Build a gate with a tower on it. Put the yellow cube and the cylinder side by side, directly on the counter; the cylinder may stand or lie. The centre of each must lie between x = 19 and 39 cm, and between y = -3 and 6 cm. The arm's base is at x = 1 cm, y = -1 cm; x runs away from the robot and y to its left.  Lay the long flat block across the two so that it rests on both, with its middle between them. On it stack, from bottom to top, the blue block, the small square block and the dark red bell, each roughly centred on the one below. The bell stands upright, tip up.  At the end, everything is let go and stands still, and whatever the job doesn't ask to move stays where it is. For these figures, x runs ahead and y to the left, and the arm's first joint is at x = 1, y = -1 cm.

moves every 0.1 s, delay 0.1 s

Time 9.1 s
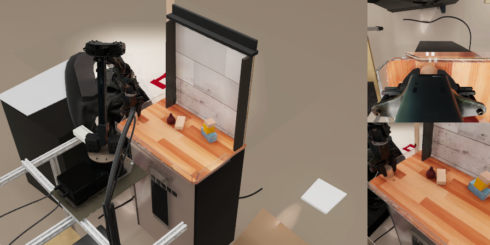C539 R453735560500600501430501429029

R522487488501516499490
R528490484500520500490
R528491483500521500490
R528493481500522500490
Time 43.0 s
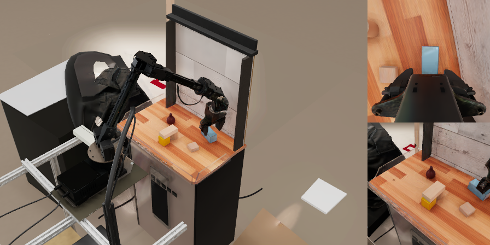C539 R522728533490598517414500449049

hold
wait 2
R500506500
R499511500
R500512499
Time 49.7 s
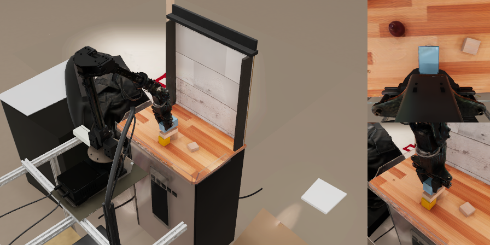C539 R485721529515598515432499573028

R499507498
R499505498
R499502498
R499501499
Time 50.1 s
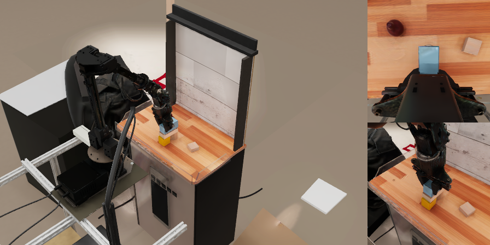C539 R485723529515598515432499573028

R499502499
R499502498
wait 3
R499501499500501501523
R500500500500501501523
R500500500500500500516
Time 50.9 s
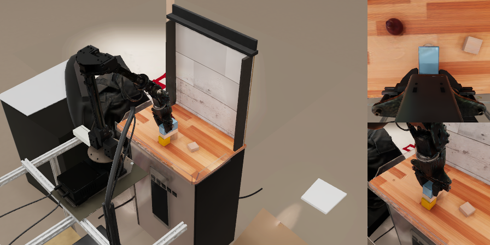C539 R485723529514598514432499573041

hold
R502488502501501500500
R504478503502501499500
R511474499501503501500
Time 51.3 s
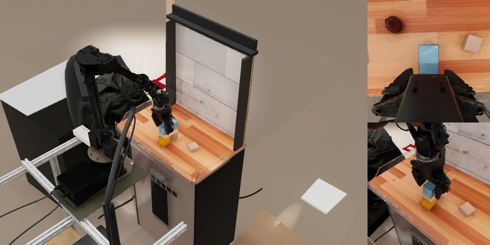C539 R484722528513598512432500573050

R519469497501505502500
R529481492498509504500
R536493488497511506500
R528499489497509506500
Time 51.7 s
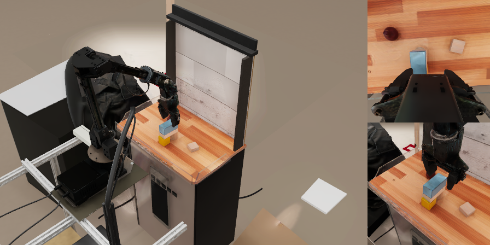C539 R491714526510599510436499577050

R526509489497510506500
R528515489497509505500
R527516488496509505500
R520519491497508504500
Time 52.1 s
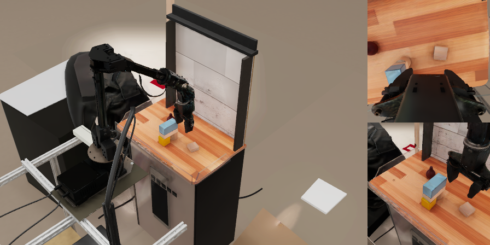C539 R502718522504600504445499584050

R515520494499505502500
R512519496499504501500
R512515497500504500500
R509510498
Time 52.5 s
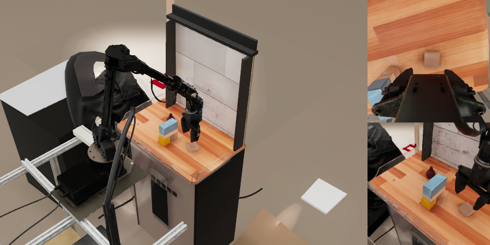C539 R506726520499600501450499587050

R505508497
R503507498
R502507498500502500500
R501507498
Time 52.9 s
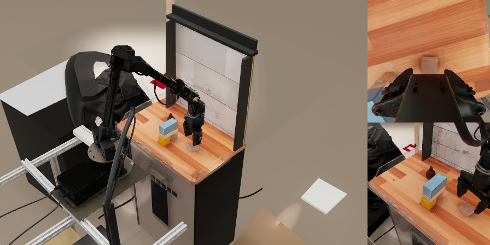C539 R508729520500600501451499587050

R501507498
R501508498
R501505498
R501503498
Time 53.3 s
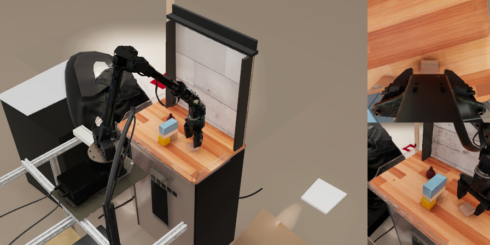C539 R508731520501600501451500587050

R501501498
hold
hold
hold
hold
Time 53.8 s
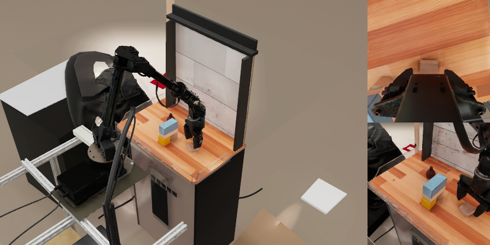C539 R508732520501600501451500587050

hold
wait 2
R499505501500501501500
R499508501
R499509501
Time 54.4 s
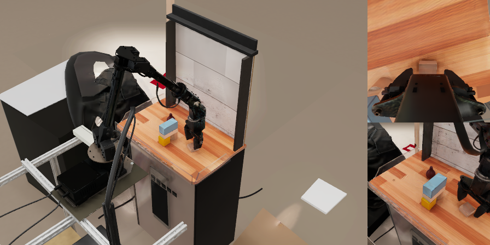C539 R508733519501600501452499588050

R499508501
R499506501
R499505500
R499506500
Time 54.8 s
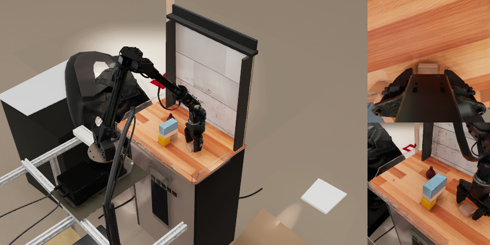C539 R508735519500600501452499588050

R499507501
R499505501
R499502500
hold
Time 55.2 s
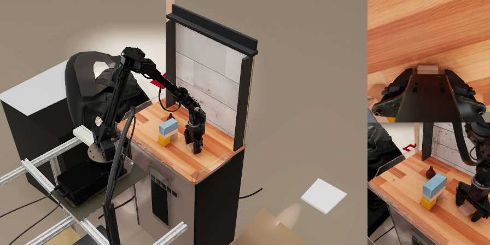C539 R508737519500600501453499588050

hold
R499500501500501500468
R499500501500501500468
R499500500500499500481
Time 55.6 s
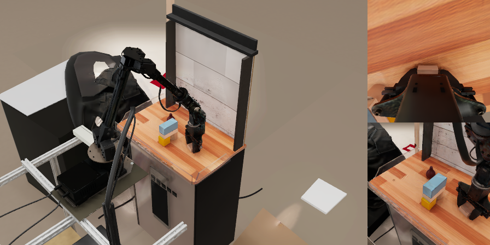C539 R508737519500600501453499588038

R500500501500500500491
R500500501500500500491
R500500500500500500490
R502487502
R505475504501500498490
R499462506501498498490
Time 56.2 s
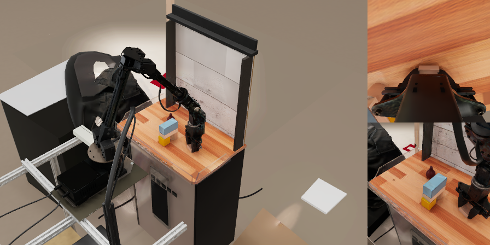C539 R508737519499600500453499588029

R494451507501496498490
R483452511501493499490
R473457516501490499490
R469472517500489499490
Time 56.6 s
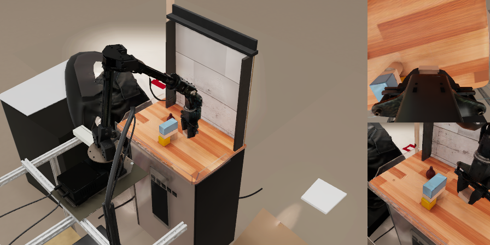C539 R503720521498600501449498586029

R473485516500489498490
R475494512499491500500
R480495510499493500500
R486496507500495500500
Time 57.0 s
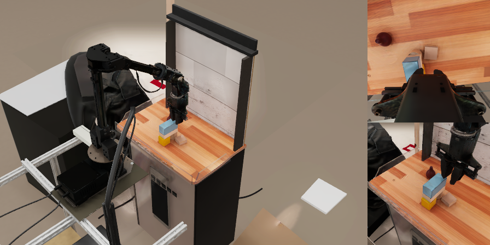C539 R494715528500600503439498579018

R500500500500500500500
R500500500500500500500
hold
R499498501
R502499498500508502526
